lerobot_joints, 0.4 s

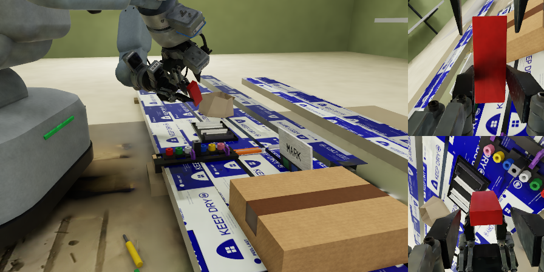R joints -32 47 -33 118 151 13 49, 354 53 299, 23 61 -76, -62 -51 -60, 48. L joints 10 -36 103 -98 -3 -23 -60, 359 85 268, 70 -71 -10, -61 -51 -61, 28. Camera 379 -722 448, 1 94 -34, 100 -1 0
{"right_j1.pos": -32.0, "right_j2.pos": 47.3, "right_j3.pos": -33.1, "right_j4.pos": 118.3, "right_j5.pos": 150.5, "right_j6.pos": 12.8, "right_j7.pos": 49.4, "right_grip.pos": 47, "left_j1.pos": 10.0, "left_j2.pos": -36.1, "left_j3.pos": 102.7, "left_j4.pos": -97.7, "left_j5.pos": -3.1, "left_j6.pos": -22.7, "left_j7.pos": -60.1, "left_grip.pos": 27}

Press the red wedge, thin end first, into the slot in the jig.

{"right_j1.pos": -33.5, "right_j2.pos": 48.5, "right_j3.pos": -31.6, "right_j4.pos": 117.6, "right_j5.pos": 149.2, "right_j6.pos": 11.8, "right_j7.pos": 50.3, "right_grip.pos": 3, "left_j1.pos": 10.0, "left_j2.pos": -36.1, "left_j3.pos": 102.7, "left_j4.pos": -97.8, "left_j5.pos": -3.1, "left_j6.pos": -22.7, "left_j7.pos": -60.1, "left_grip.pos": 15}
